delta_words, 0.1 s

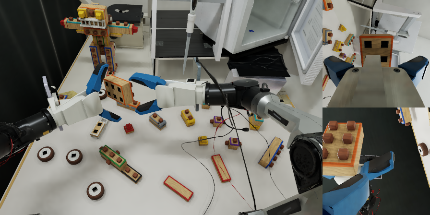R -49 445 441, -95 21 22, 14 94 -29, 87. L -112 468 472, 70 10 71, -15 -94 29, 59. Camera 705, 4 75 66, 100 -5 0

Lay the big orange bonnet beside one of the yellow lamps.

R left 14 down 8 away 8 tipaway 0 open 1 L right 0 close 41
